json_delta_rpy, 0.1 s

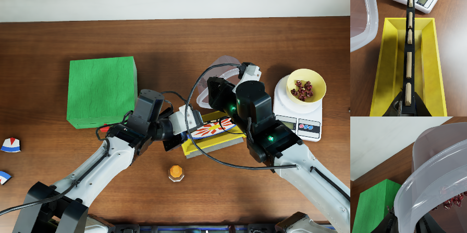R 376 -53 231, 81 39 -44, 0 -74 -67, 14. L 285 1 129, 23 -75 -62, -96 -28 -1, 9. Camera 28 40 906, 35 1 -94, -1 -100 -1

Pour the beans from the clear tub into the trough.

{"right": {"position": {"x": -4.8, "y": -1.3, "z": 1.1}, "rotation": {"roll": 0.6, "pitch": -2.1, "yaw": 0.1}, "grip": 0.00}, "left": {"grip": 0.00}}
